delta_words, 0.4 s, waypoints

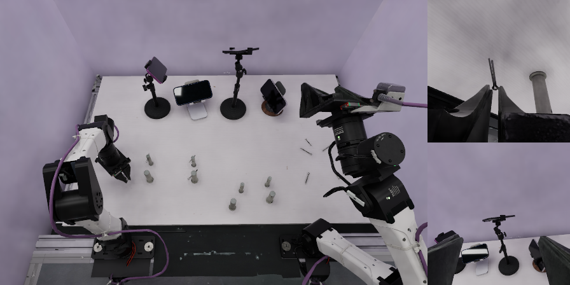R 246 464 423, -10 -28 96, 93 30 19, 86. L -312 902 408, -1 100 -2, 69 2 73, 6. Camera 960, 0 85 52, 100 0 0

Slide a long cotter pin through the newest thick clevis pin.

R right 0 tipaway 0 open 1 L right 18 up 12 near 22 tipaway 1 cw 23 tipright 1 close 6
